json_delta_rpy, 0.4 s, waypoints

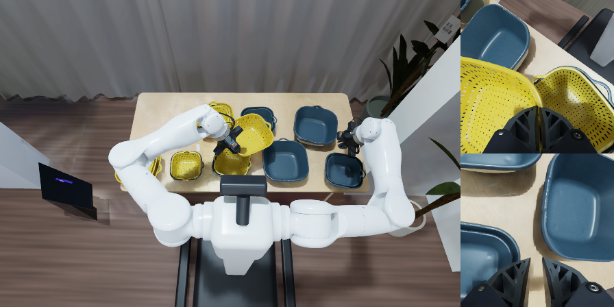R 435 -468 149, 29 19 -94, 96 -9 28, 12. L 370 7 185, -6 -44 -89, -65 69 -30, 1. Camera -193 31 1240, 46 0 -89, 1 -100 0

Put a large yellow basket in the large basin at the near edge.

{"right": {"position": {"x": 0.1, "y": 0.1, "z": -0.1}}, "left": {"position": {"x": -38.3, "y": -126.7, "z": -6.9}, "rotation": {"roll": 0.0, "pitch": 0.1, "yaw": -20.9}, "grip": 0.00}}
